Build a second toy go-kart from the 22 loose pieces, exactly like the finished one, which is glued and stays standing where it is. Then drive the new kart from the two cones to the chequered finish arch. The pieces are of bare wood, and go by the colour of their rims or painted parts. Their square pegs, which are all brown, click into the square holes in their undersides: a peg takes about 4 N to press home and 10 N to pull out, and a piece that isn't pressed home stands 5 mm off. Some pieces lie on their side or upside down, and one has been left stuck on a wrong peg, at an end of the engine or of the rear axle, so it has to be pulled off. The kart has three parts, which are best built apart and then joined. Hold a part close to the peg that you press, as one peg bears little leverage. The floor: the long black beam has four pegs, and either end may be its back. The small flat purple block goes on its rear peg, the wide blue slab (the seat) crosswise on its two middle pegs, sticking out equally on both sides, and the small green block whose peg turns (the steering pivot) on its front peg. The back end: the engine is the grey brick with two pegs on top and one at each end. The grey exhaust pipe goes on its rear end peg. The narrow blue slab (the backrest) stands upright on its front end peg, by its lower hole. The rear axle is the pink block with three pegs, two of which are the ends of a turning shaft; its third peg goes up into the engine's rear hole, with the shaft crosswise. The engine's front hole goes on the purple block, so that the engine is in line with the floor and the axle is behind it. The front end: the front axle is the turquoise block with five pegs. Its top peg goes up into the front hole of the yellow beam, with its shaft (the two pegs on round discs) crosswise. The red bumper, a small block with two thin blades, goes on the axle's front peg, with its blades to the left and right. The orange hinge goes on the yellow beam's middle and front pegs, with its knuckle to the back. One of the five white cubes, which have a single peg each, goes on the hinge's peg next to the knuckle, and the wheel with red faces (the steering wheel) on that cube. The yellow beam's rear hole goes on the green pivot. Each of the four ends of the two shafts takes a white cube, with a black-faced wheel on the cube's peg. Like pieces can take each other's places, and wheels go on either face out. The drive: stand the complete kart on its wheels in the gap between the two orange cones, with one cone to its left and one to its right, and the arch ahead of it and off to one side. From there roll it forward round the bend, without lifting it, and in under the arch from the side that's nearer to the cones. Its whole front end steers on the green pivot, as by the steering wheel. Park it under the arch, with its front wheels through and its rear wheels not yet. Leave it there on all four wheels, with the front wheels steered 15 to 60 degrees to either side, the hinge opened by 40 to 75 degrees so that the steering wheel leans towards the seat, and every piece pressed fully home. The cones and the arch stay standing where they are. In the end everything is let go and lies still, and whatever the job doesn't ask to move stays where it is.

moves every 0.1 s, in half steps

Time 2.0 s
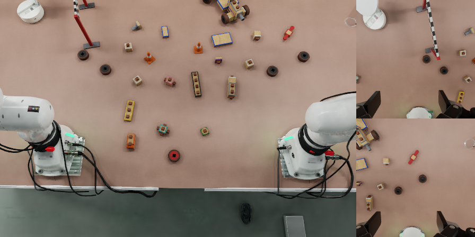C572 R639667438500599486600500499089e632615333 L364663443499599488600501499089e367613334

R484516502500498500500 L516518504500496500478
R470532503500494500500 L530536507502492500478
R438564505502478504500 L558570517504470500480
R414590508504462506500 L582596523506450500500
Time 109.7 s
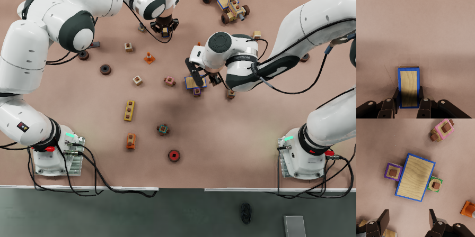C572 R531762385499598518461483590067e611619337 L482783454500600500599500516031e412658375

R544486483496590518500
R544486483496590518500
R544486485496590516500
R544486485496590514500
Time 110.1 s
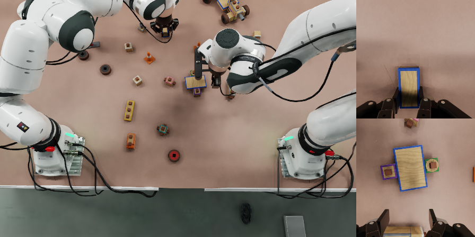C572 R537761382499599513507487599067e613617331 L482783454500600500599500516031e412658375

R544486487496590512500
R544486487498590512500
R546486487498590510500
R546486487498592508500
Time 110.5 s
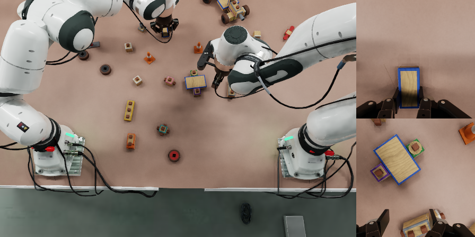C572 R543760379499600508551494586067e614616325 L482783454500600500599500516031e412658375

R546486489498592506500
R548486489498592506500
R550486489496592504500
R552486489496592502500
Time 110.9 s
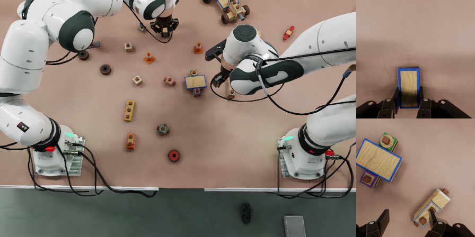C572 R548760376498600504584500554067e616615319 L482783454500600500599500516031e412658375

R552486491496588500500
R550486491496586498500
R552490489498578496500
R552494489498572496500
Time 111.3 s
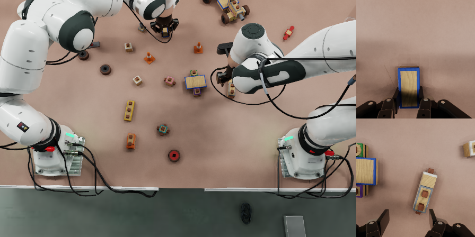C572 R554759373499600500599501515067e617614313 L482783454500600500599500516031e412658375

R544514491500556496500
R534532495500542498500
R520536502502526498500
R506538504502516500500
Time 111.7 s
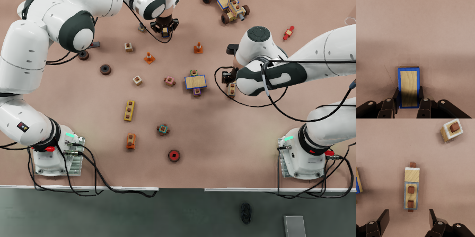C572 R560762372500600499600500495067e617614312 L482783454500600500599500516031e412658375

R496530504502508500500
R492522504
R492516504
R492510506
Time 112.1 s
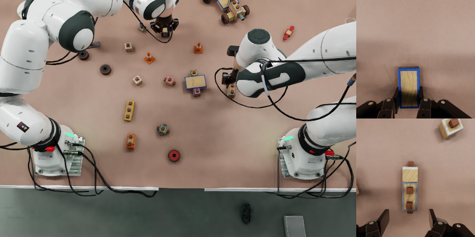C572 R560764372500600499600500494067e617614314 L482783454500600500599500516031e412658375

R492508506
R492508506
R494508504
R494506504
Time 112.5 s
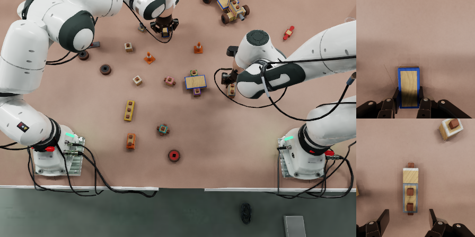C572 R560765372500600500600500493067e616614315 L482783454500600500599500516031e412658375

R496504502
R496500502
R496498502
R498496502
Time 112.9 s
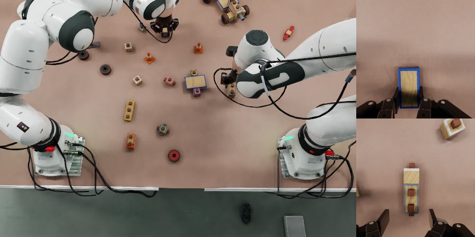C572 R559766372500600500600500493067e616614317 L482783454500600500599500516031e412658375

hold
hold
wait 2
R504512504498502500500
R504524510
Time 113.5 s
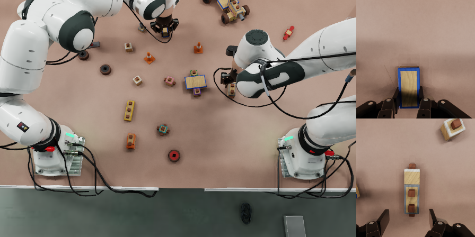C572 R559766373500600500600500493067e616615318 L482783454500600500599500516031e412658375

R504536514498504500500
R500546514498506502500
R494554506496504502500
R490556500496504504500
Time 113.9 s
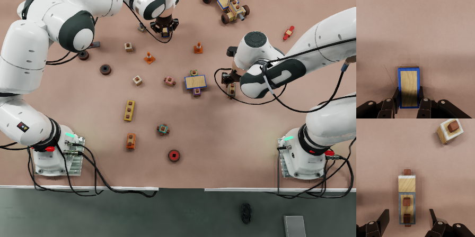C572 R561771375502600502600498491067e615616326 L482783454500600500599500516031e412658375

R488544498494502504500
R490540498494502504500
R494532500
R496528502
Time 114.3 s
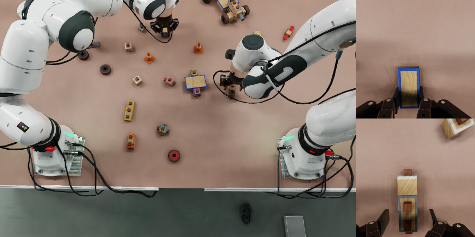C572 R560777375501600500600499490067e615618336 L482783454500600500599500516031e412658375

R496524498
R494522496
R494522496
R494518496
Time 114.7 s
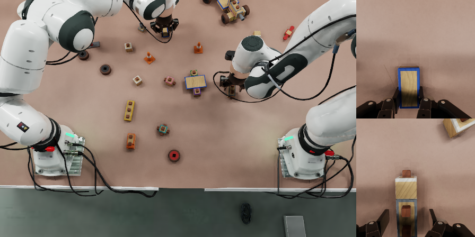C572 R560779375501600499599499490067e615619341 L482783454500600500599500516031e412658375

R494516496
R494512496
R494510496
R496506496
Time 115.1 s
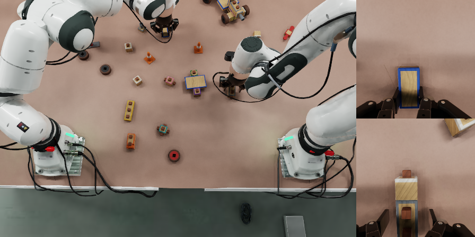C572 R560781375501600499599499490067e615620342 L482783454500600500599500516031e412658375

R496506496
R496504496
R496504496502500502460
R498504496500500502460
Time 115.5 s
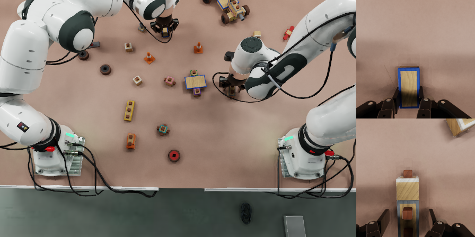C572 R559781375500600499599500490058e615620343 L482783454500600500599500516031e412658375

R500504496500500500460
R502502498500500500460
R502500498500500500467
R502500498500500500468
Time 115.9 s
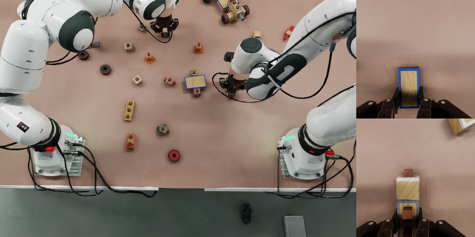C572 R559781375500600499600500490032e614621343 L482783454500600500599500516031e412658375

R502500498500500500468
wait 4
R502504498
R502506498
R502506498
R502506498
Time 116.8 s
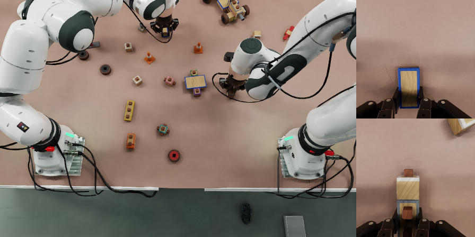C572 R559781375500600500600499490032e614621343 L482783454500600500599500516031e412658375

R502506498
R502506498
R502506498
R502506498
R502506498
R502506498
R502486498
R502466498
R492438498
R488412502
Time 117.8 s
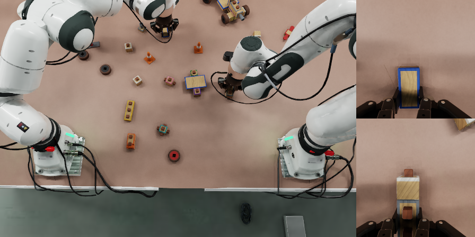C572 R556779374498600496599502488032e614620341 L482783454500600500599500516031e412658375

R452406509506504496490
R414408512508508494490
R374422508506514494490
R346438505502516494490
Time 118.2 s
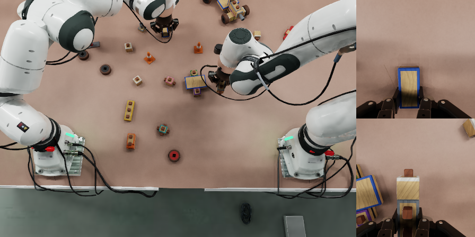C572 R543766376499600501599501484032e613618333 L482783454500600500599500516031e412658375

R330450505498518496490
R318462501494518498490
R316470503492520500490
R314474507492520498490
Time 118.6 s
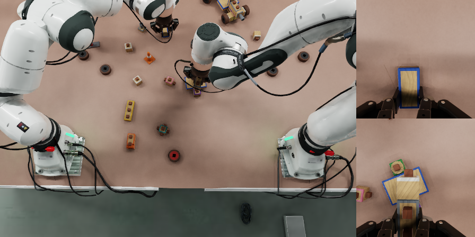C572 R516758375499600503597501474032e607622341 L482783454500600500599500516031e412658375

R316474509492520498490
R316472509494518496490
R328472509494518496490
R340474507496516496490
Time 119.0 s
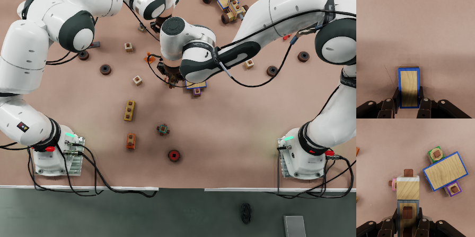C572 R490754376500600501594501465032e594632351 L482783454500600500599500516031e412658375

R364484508496512498490
R384492508496510498490
R420514507496506498490
R450532505
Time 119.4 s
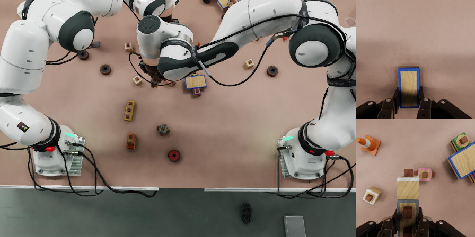C572 R474755377500600501592501460032e584642354 L482783454500600500599500516031e412658375

R476536504
R490532502
R492512500
R492496500
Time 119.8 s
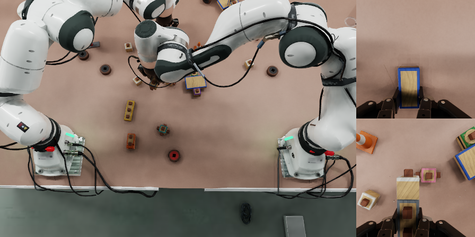C572 R473762377501600500592499460032e580647356 L482783454500600500599500516031e412658375

R490486498
R492482498
R492484498
R494484496
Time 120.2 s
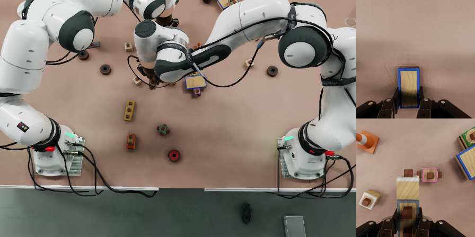C572 R472761378501600500592499460032e580647356 L482783454500600500599500516031e412658375

R496486496
R500490496
R502492496
R504494496
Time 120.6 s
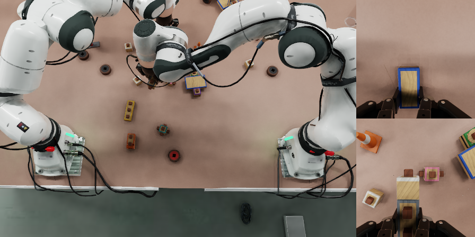C572 R471761378500600500592500460032e580647356 L482783454500600500599500516031e412658375

R506494496
R506496498
R506496498
R506496500
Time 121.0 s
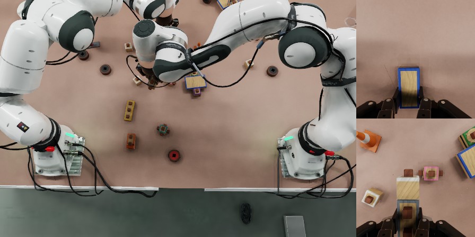C572 R471760377501600500592499460032e580647356 L482783454500600500599500516031e412658375

R504496500
R504498500
hold
hold
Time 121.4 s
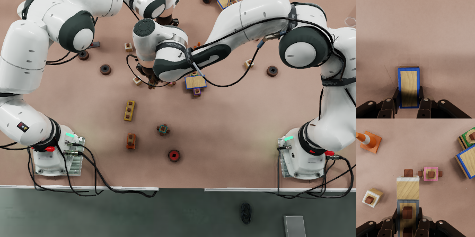C572 R471760377501600500592499460032e580647356 L482783454500600500599500516031e412658375

hold
R502502496
R502502496
R502502496
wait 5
R514502506
R528506511
R540510517
R546510521
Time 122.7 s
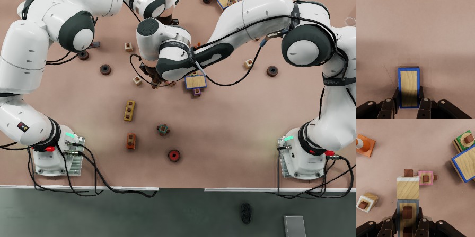C572 R476761379502600499591498459032e582646356 L482783454500600500599500516031e412658375

R548510519
R546510519
R546510517
R544510515
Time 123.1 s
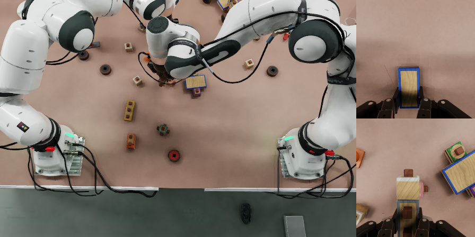C572 R483763382502600499591498459032e586643357 L482783454500600500599500516031e412658375

R530516509
R514522504
R502524500
R494524500
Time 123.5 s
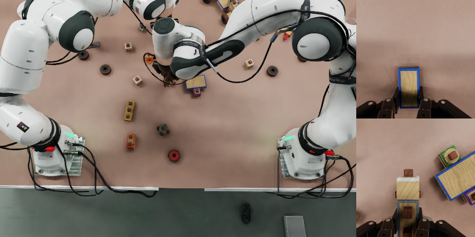C572 R487766382502600499591498459032e588641358 L482783454500600500599500516031e412658375

R490520504
R488520508
R486518508
R486516508
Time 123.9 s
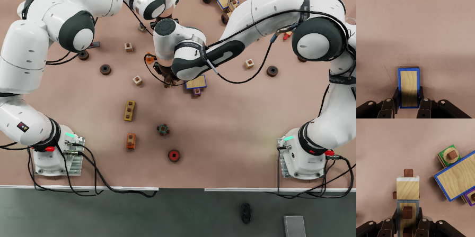C572 R488767382502600498591498459032e588642358 L482783454500600500599500516031e412658375

R484516508
R484516508
R484516508
R484516508
R484516506
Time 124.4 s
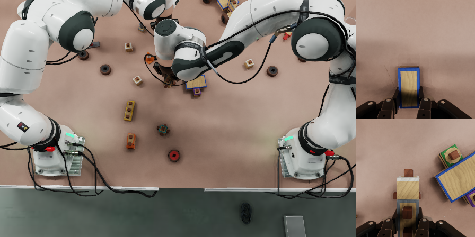C572 R488768382501600499591498459032e588642358 L482783454500600500599500516031e412658375

R488514506
R488508506
R490504508
R494500508
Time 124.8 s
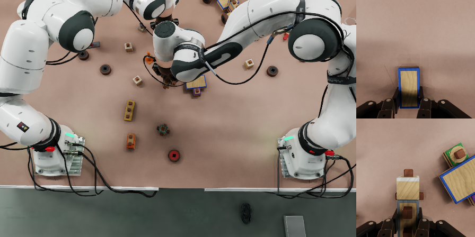C572 R486770383500600499592499460032e587643358 L482783454500600500599500516031e412658375

R498500504
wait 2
R504502500
hold
R504502498
R502502498
R502502498
hold
R502502500
hold
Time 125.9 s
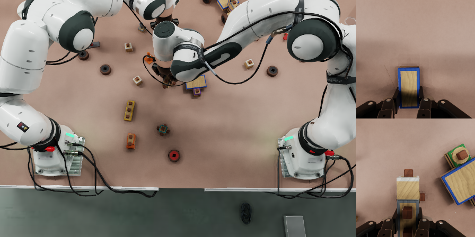C572 R486771383501600499592499460032e586644359 L482783454500600500599500516031e412658375

R502502500
hold
R500502500
R500502500
R500504500
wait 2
R500502500
R500504500
R498504500
R498506500
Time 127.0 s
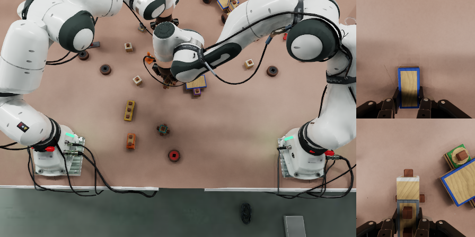C572 R486771383501600499592499461032e586644359 L482783454500600500599500516031e412658375

R498506500
R498504500
R496504500
R496502500
R496502500
R496502500
R496502500
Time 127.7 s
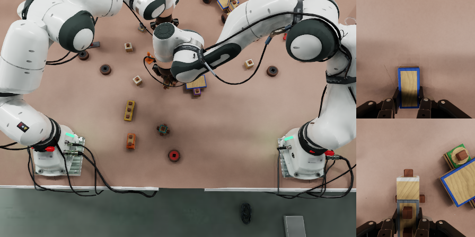C572 R487772383501600499592498460032e586644359 L482783454500600500599500516031e412658375

R496502500
hold
hold
R498506500
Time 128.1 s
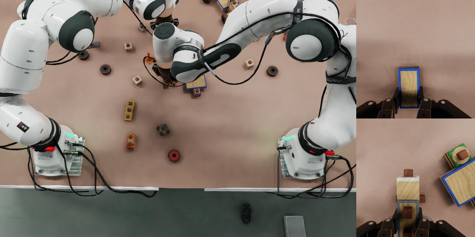C572 R486772383501600500592499460032e586644359 L482783454500600500599500516031e412658375

R498510500
R500516500
R500520500
R500522500
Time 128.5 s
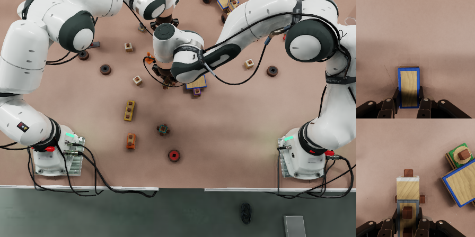C572 R486773383501600500592499460032e585645359 L482783454500600500599500516031e412658375

R500524498
R502522498
R502518498
R502518498
R502518498
R502518498
R502518498
R502518498
R502518498
R502512498 L500482500
R502506498 L500464500
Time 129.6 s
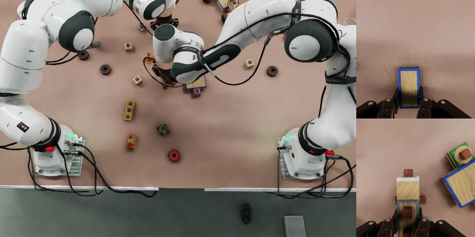C572 R486773383501600500592500460032e585645359 L482782454500600500599500516031e412657375

R502504498 L496424492500494494490
R502502498 L490390482498486488490
R502484500 L477370456494466474490
R502466500 L465362435489450460490
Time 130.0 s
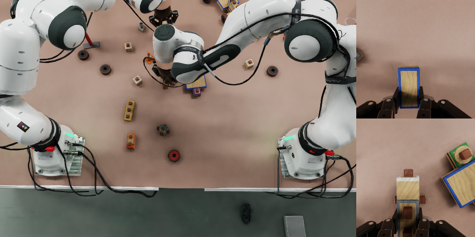C572 R486773383500600500592500460032e585645359 L482768454508600501597492525031e407648371

R500428504498510502490 L454366417485442450490
R500392508496520506490 L444372405483438446490
R502372518494542512490 L442378401479438446490
R509366530492560518490 L444380401477440448490
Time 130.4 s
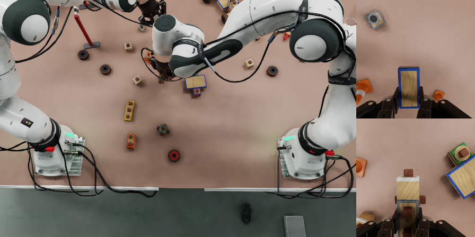C572 R482762387494600500585505448032e588641357 L477749444536593499577471556031e393629361

R513374538490572520490 L446380405475444448490
R515386538488576524490 L450378411473448448490
R513396538484578526490 L452376415469450449490
R511402538482578526490 L456374417465452449490
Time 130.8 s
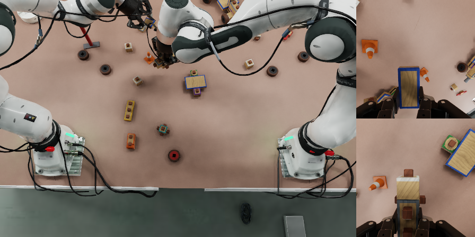C572 R480746396481598500558511419032e594634354 L469732431560580500547465581031e382618344

R511404538480576526490 L460368415461456447490
R509406538478574524490 L464364417459460445490
R509412534478566522490 L467366423459464445490
R511418532478560520490 L469368427457468447490
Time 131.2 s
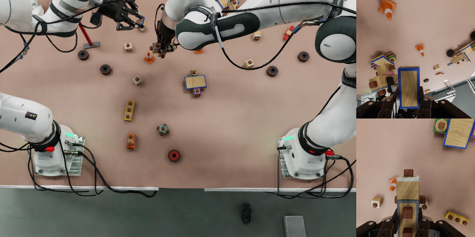C572 R478733403468595500523507403032e598630351 L463715420579562500519476595031e374613326

R511424528482546516490 L475380436459472453490
R508428526484536514490 L483388442463476457490
R508438520490524508490 L495402452471482465490
R506446516492514506490 L503412458477488472490
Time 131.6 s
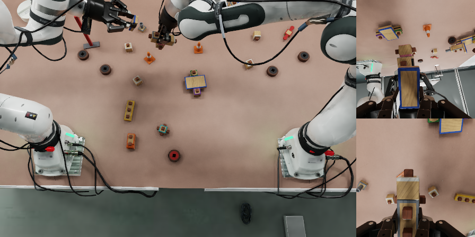C572 R477725409462592501505503400032e601628350 L459703411589546500504492600031e369612313

R506460506494508504490 L525438472486492480490
R508472496494504502490 L546460485492494484490
R512480492494502500490 L554474493496498488490
R514482490494502500490 L554486501498500492490
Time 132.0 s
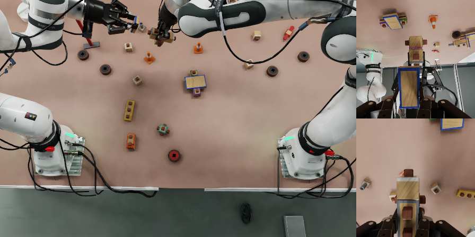C572 R477723410461592502503503400032e601628350 L462699407591542500502496600031e368612309

R514482490494502500490 L542488509500498494490
R514482490 L532488515500498494490
R514484492 L526488518500498494490
R512488494 L524488518
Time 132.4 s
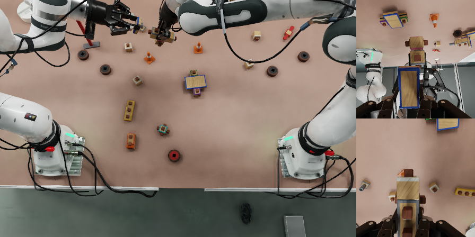C572 R478721409461592500501500400032e602628349 L463699406591541500501496600031e368612309

R508494494 L524488518
R504502494 L524488518
R502506496 L522490516
R502506498 L518492516
